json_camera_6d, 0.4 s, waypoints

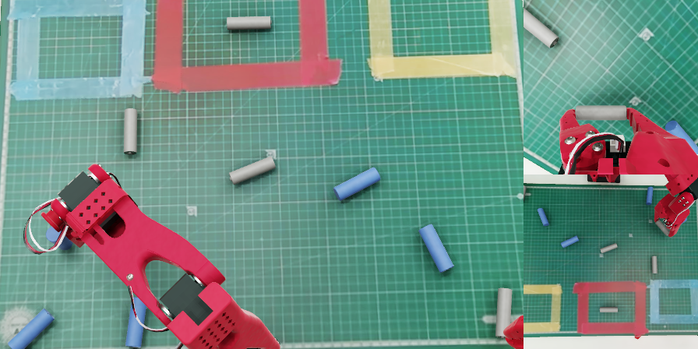R -155 52 852, 2 27 96, 68 70 -22, 49. Camera 871, -1 -26 -96
{"arm": {"position": [-0.155, 0.052, 0.852], "rotation": [0.736, -0.655, 0.169, 0.676, 0.705, -0.215], "gripper": 0.049}}

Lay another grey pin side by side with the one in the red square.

{"arm": {"position": [-0.154, 0.047, 0.846], "rotation": [0.736, -0.655, 0.169, 0.676, 0.705, -0.215], "gripper": 0.038}}
